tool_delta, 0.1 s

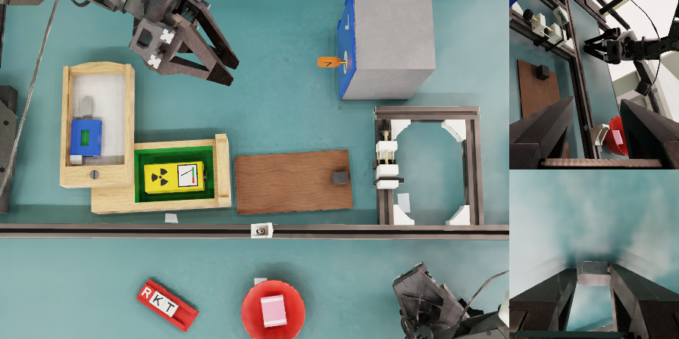R 257 791 -49, 34 91 24, -57 0 82, 22. L -39 629 243, 84 20 -50, -18 -77 -61, 34. Camera 804, -1 98 18, 100 1 0

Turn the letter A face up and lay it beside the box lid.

R495510486497500503478 L500500500500500500501
